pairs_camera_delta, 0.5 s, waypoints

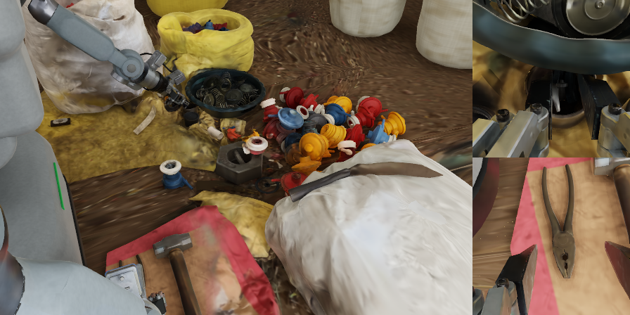R -187 273 752, -23 16 96, 94 -22 26, 54. L -170 -194 1458, 56 32 77, 56 53 -63, 20. Camera 836, -1 -77 -64

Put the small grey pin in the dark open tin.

R: position x=+0 y=+0 z=+0 grip=+1 | L: position x=-25 y=-18 z=-36 rotation rx=+0.2 ry=-0.1 rz=+0.0 grip=+1
